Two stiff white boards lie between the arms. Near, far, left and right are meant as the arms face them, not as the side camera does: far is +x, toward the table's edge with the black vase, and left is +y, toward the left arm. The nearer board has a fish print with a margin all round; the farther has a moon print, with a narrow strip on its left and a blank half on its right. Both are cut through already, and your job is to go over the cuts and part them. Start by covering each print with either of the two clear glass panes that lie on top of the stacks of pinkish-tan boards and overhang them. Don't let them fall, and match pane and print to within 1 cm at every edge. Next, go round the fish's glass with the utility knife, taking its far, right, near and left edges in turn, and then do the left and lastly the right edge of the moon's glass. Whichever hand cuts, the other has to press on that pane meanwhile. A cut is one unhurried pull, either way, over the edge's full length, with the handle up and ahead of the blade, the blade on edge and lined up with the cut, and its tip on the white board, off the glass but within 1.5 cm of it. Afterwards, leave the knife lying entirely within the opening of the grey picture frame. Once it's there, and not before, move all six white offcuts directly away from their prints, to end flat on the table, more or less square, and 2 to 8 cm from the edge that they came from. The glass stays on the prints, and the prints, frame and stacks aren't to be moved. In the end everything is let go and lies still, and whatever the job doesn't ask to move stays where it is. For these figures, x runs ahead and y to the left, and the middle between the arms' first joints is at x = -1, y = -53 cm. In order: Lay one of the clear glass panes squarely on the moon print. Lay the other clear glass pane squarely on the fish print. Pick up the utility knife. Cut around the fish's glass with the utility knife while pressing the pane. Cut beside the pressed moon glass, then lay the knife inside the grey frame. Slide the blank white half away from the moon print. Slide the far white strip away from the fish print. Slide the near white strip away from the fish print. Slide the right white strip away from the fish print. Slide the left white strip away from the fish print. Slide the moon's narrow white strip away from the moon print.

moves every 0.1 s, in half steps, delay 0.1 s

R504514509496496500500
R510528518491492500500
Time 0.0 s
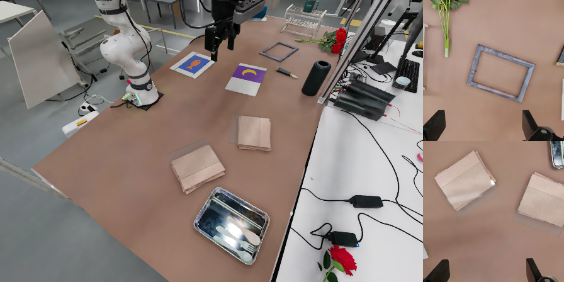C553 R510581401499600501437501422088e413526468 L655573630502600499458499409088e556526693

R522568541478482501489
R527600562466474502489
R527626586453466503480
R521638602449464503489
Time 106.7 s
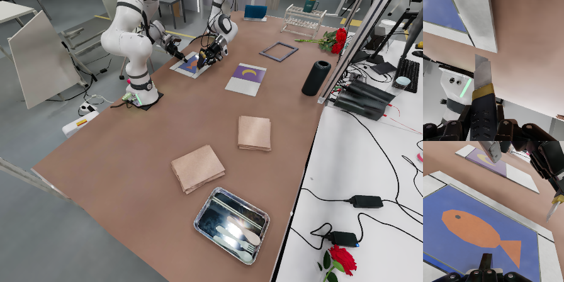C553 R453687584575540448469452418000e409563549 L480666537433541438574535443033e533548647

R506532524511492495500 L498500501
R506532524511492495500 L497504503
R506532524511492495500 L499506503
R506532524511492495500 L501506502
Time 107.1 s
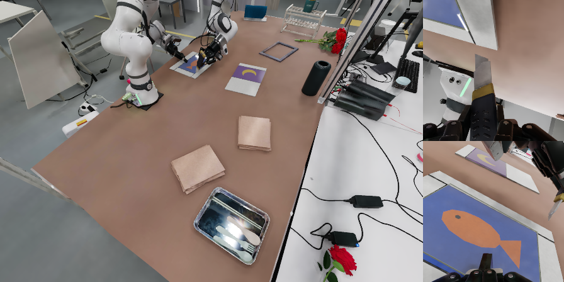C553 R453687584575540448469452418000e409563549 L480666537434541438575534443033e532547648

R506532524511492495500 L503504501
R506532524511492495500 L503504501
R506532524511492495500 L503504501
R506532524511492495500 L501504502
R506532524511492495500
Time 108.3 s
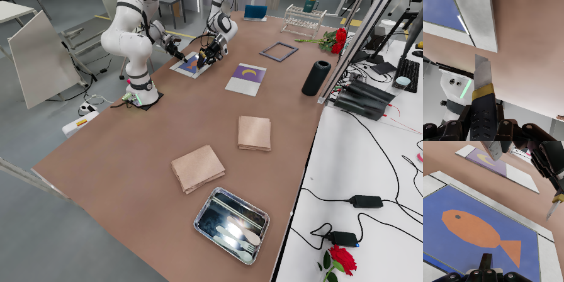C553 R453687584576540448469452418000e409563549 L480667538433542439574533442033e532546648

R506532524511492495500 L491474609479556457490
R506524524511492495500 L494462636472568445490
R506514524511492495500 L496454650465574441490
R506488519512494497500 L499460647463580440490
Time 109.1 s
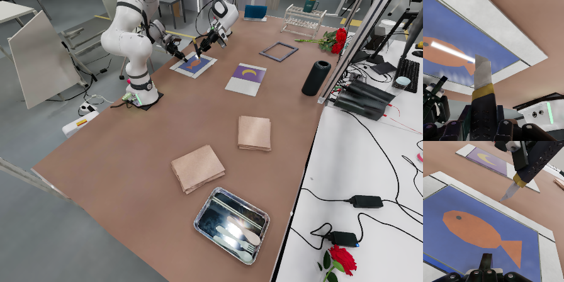C553 R453686584574543448469453417000e410560546 L477663571429566475521486403033e528533665

R477406342530532544500 L503500592454590455490
R474406311536540548500 L499504583454592459490
R473408294540544546500 L494504577455592461490
R471416290544552542500 L488504568456594465490
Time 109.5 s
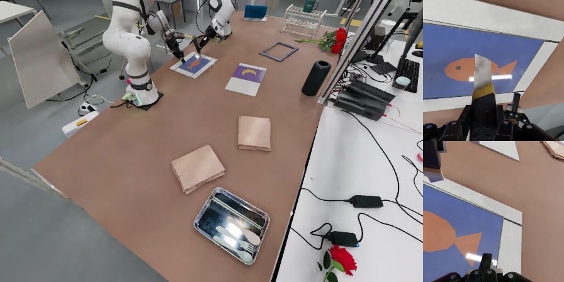C553 R449679566549564441463454420000e413543529 L477665585437577492471467410033e526529671

R470426292547556538500 L484504564457596466490
R475438312549566533500 L480504559460598467490
R481448332548572529500 L478504553460600469490
R493460374544580525500 L475502548463600470490
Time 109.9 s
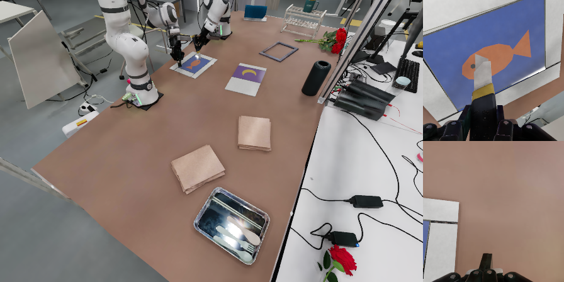C553 R446671538509583445447458426000e406527501 L474667595450587505428462443033e523528674

R502472410541584524500 L475502542466602471490
R520486465534586527500 L474500535469602470490
R535498504529588531500 L472498530472602471490
R558510553523584538500 L467494519474602470490
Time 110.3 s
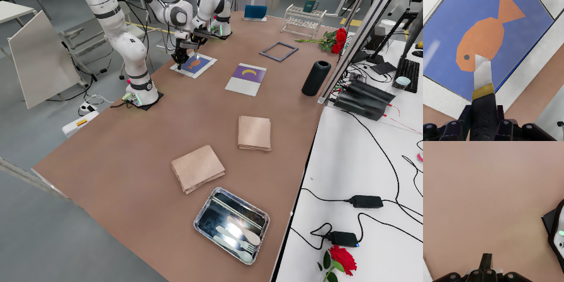C553 R447667525474591467425460447000e402524487 L471669603471595513404471492033e520527676

R579520590520582546500 L463490510478604470490
R597534623520572555500 L461486500481602467490
R610548642519564559500 L459486492487602464490
R617560652522552560500 L456488480489600459490
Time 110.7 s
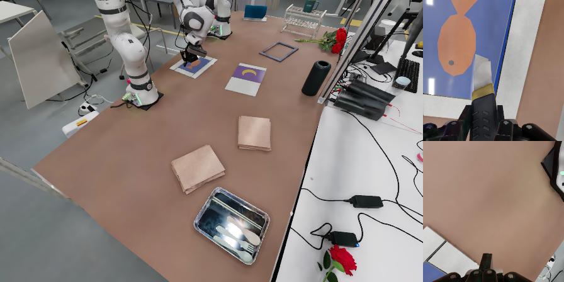C553 R456667538447585499418448475000e417528493 L467669606496599510410492543033e516528677

R616564657526546559500e714640579 L452492471492598456490
R611562654528538555500e696654554 L447498458494596452490
R605556655533534551500 L442500447495594448490
R578552619526524539500 L435502432494590441490
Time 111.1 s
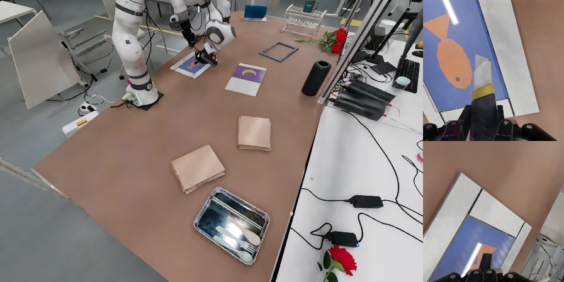C553 R472676560429565527430430485000e444545505 L463666603524597498442516580033e510530675

R554550583518514527500 L431502421492586438490
R525540548509504516500 L421506410491582434490
R508526529504500509500 L413510401489578430490
R500512520 L403518387484572424490
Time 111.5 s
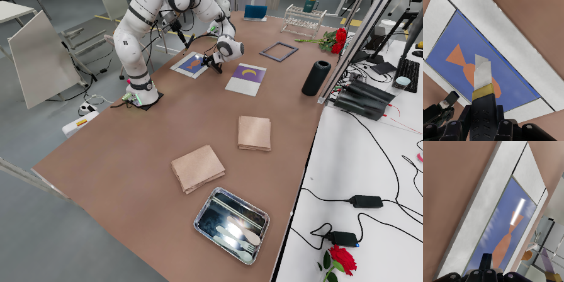C553 R481687571424551540439423483000e460562508 L455664594549584474489535593033e499537669

R497504512 L397526379481566421490
R497512508 L400534386479558426490
R496518506 L409542398481550432490
R496524506 L443544433488532453490
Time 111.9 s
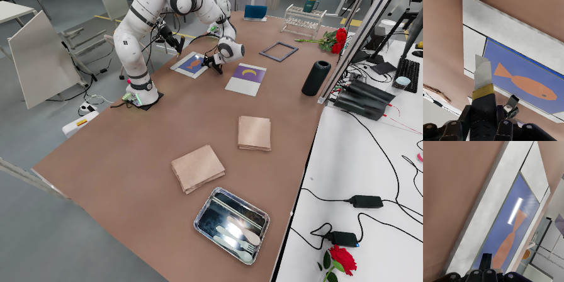C553 R482687572423550540440422482000e461565508 L442664578562556445535542583033e483552663

R496530506 L474542466495518469490
R496532506 L493528484502508484490
R496534506 L502512490504504489490
R496534506 L500500491505502491490
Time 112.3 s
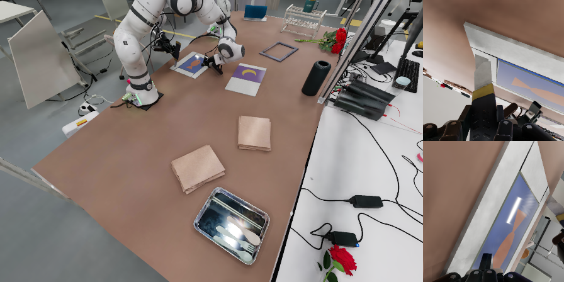C553 R482687572423549540441422482000e462566508 L437671574563544436549541577033e474563661

R496534506 L499500494506502493490
R496534506 L498502496506502493490
R496534506 L498504496506502493490
R496534506 L499504498506502493490
R496534506 L499504498506502493490
R496534506 L500504500506502493490
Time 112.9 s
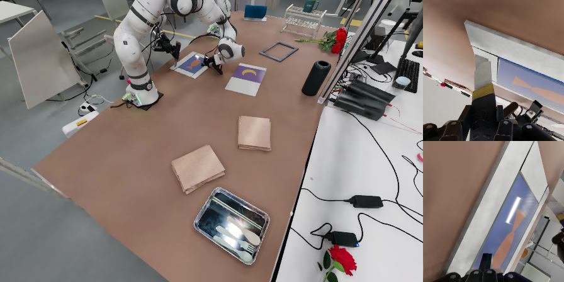C553 R482687572423549540441421482000e462566508 L437671574563544436549541577033e474564661

R496534506 L500506500506502493490
R496534506 L500508500
R496534506 L498508501
R496534506 L498508501
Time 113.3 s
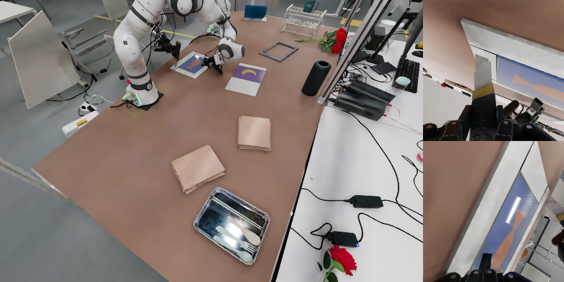C553 R482687572423549540441421482000e462566508 L437670574564543436551539577033e474564661

R496534506 L498508501
R496534506 L498508501
R496534506 L498508501
R496534506 L498506501
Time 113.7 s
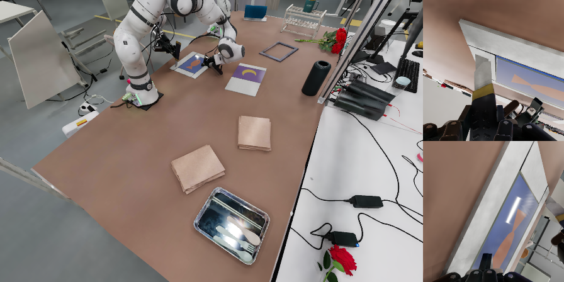C553 R482687572423549540441421482000e462566508 L438671574564543436551538577033e474564661

R496534506 L497504499
R494534507
R496534506
R496534506
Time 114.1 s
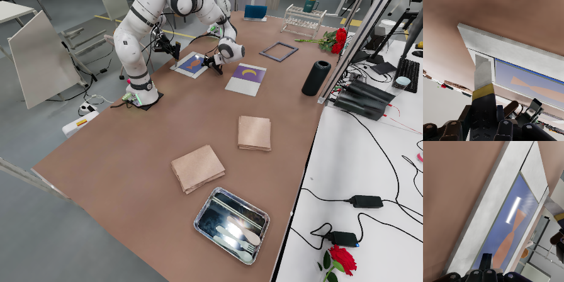C553 R482687572423549540441421482000e462566508 L437671574564543437552537577033e474565661

R496534506
R496534506
R496534506
R496534506
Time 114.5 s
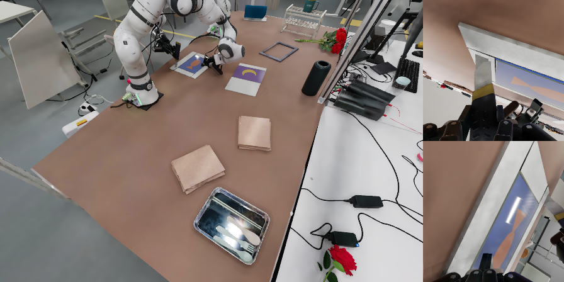C553 R482687572423549540441421482000e462566508 L437671574564543437551537577033e474565660

R496534506
R496534506 L501502502
R496534506 L501502502
R496534506 L502508505501502502490
R496534506 L503512507
R496534506 L506516508
R496534506 L507518512502502504490
R496534506 L515518520
R496534506 L520516526502502505490
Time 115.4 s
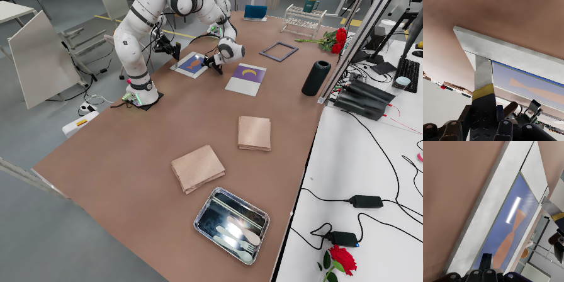C553 R482687572423549540441421482000e462566508 L438673575564543437552536578033e474565660

R496534506 L527512536501502506490
R496534506 L533508545501502506490
R496534506 L539508555501502506490
R496534506 L544508561502500505490
